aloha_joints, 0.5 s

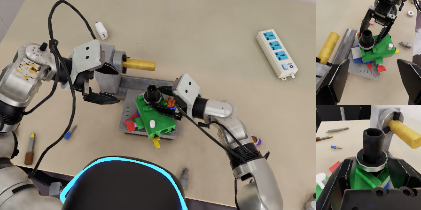R joints -61 -33 45 26 46 8 51, 347 53 144, 13 96 -26, 99 -13 0, 44. L joints -64 69 -18 -2 -39 57 -72, 307 138 225, 29 -72 -62, -92 -39 2, 70. Camera 46 -38 710, 44 13 -89, 28 -96 0
[-1.122, 1.202, -0.322, -0.039, -0.679, 1.002, -1.264, 0.85, -1.068, -0.572, 0.787, 0.457, 0.800, 0.142, 0.895, 0.53]

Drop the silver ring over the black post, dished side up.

[-1.122, 1.202, -0.322, -0.039, -0.679, 1.002, -1.264, 0.86, -1.053, -0.549, 0.796, 0.496, 0.784, 0.102, 0.906, 0.00]
